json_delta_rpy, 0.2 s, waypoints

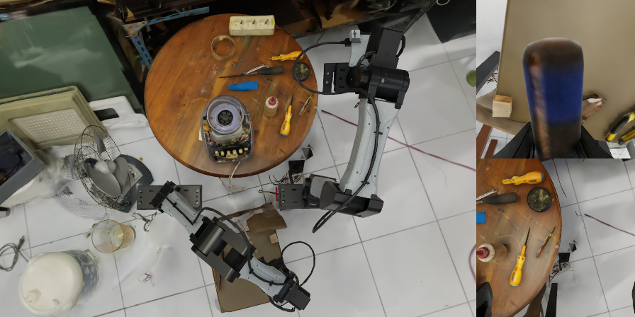R 279 -270 303, 47 2 -88, 2 -100 -1, 98. L -242 -92 -81, 3 5 -100, -50 86 3, 28. Camera -89 2 1104, 19 0 -98, -1 -100 0

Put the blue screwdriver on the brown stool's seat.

{"right": {"position": {"x": -0.1, "y": 0.1, "z": 0.0}}, "left": {"position": {"x": -49.8, "y": -19.2, "z": -46.8}, "rotation": {"roll": -2.9, "pitch": 1.9, "yaw": -3.2}, "grip": 0.14}}
